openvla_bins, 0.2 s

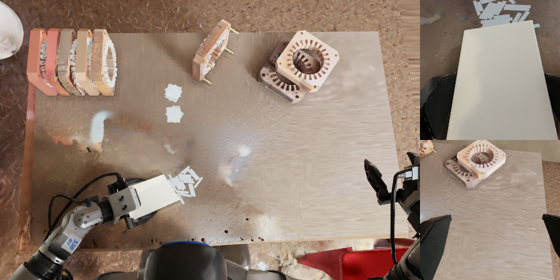R 334 38 637, -17 -66 74, 98 -15 8, 82. L -152 137 825, 71 -17 69, 37 92 -15, 76. Camera 860, 5 -20 -98

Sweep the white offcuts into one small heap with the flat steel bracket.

128 128 128 128 128 128 255 134 125 128 127 126 121 191
